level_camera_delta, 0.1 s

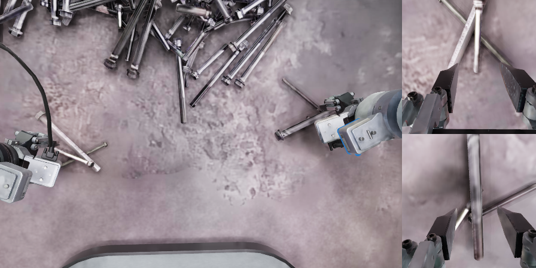R 330 640 12, 0 100 0, -43 0 90, 46. L -248 634 -64, 13 99 -5, -32 0 -95, 45. Camera 702, 9 100 -3, 100 -9 0

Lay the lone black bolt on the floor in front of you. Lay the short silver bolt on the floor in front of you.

R497504498500500500478 L501505499500500500474
